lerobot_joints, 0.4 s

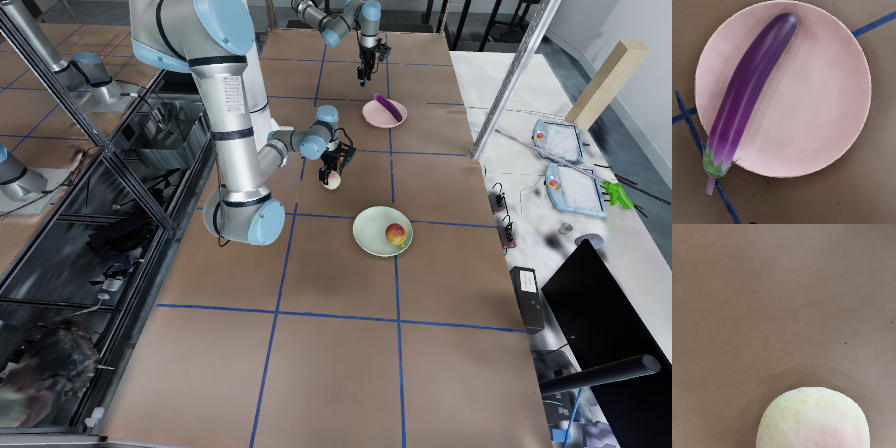R joints 24 -74 109 -83 106 93, 332 -233 44, 0 0 -100, -36 -93 0, 87. L joints -46 -113 -109 -85 -121 -29, 468 290 169, 0 0 -100, -45 -89 0, 56. Camera 413 -1133 994, -4 57 -82, 100 6 0
{"right_j1.pos": 24.0, "right_j2.pos": -73.7, "right_j3.pos": 108.5, "right_j4.pos": -83.3, "right_j5.pos": 105.6, "right_j6.pos": 93.3, "right_grip.pos": 99, "left_j1.pos": -45.7, "left_j2.pos": -112.6, "left_j3.pos": -109.3, "left_j4.pos": -84.6, "left_j5.pos": -120.9, "left_j6.pos": -29.0, "left_grip.pos": 64}

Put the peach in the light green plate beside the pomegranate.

{"right_j1.pos": 24.4, "right_j2.pos": -73.3, "right_j3.pos": 105.4, "right_j4.pos": -80.7, "right_j5.pos": 105.9, "right_j6.pos": 93.0, "right_grip.pos": 100, "left_j1.pos": -45.7, "left_j2.pos": -112.6, "left_j3.pos": -109.3, "left_j4.pos": -84.6, "left_j5.pos": -120.9, "left_j6.pos": -29.0, "left_grip.pos": 64}
